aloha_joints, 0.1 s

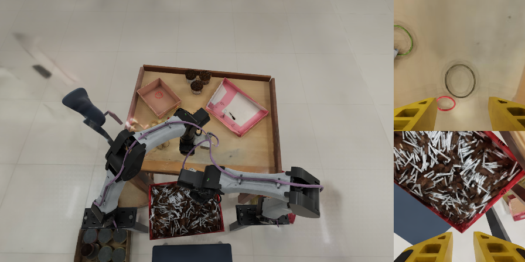R joints 75 84 57 -58 0 30, 67 -60 86, 1 9 -100, 70 -71 -5, 18. L joints -48 126 101 -62 0 46, 290 -11 42, 3 -4 -100, -100 6 -3, 45. Camera -107 -20 970, 46 -3 -89, -2 -100 2
[-0.836, 2.193, 1.756, -1.082, 0.001, 0.798, 0.48, 1.303, 1.463, 1.001, -1.020, -0.007, 0.524, 0.19]

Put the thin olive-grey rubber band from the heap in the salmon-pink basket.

[-0.836, 2.274, 1.809, -1.089, -0.001, 0.799, 0.48, 1.303, 1.463, 1.001, -1.020, -0.007, 0.524, 0.19]
